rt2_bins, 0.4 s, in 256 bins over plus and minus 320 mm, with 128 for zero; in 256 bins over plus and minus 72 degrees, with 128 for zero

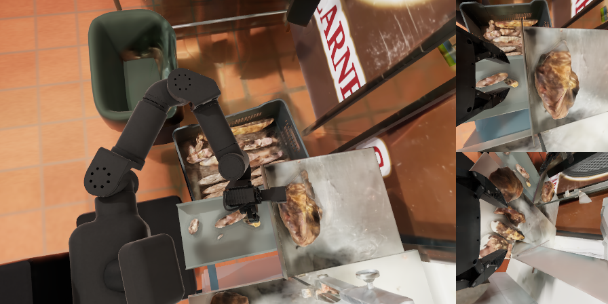R 266 -442 148, 76 30 -58, 37 -93 1, 108. L 403 107 35, 31 -14 -94, -11 -99 11, 68. Camera 194 59 1148, 13 23 -96, 98 -18 9

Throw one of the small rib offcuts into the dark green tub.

0 128 128 128 128 128 128 0 116 118 116 129 133 144 92
